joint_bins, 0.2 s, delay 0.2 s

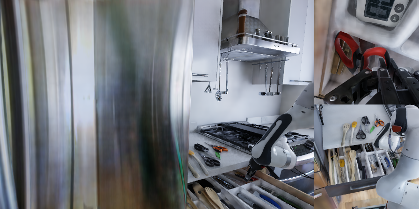R joints -27 29 19 -135 9 186 -48, 587 -81 -99, 39 5 -92, -41 90 -13, 10. Camera -43 724 427, 94 -33 -10, -33 -94 2

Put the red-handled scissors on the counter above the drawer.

128 127 128 127 128 127 128 0
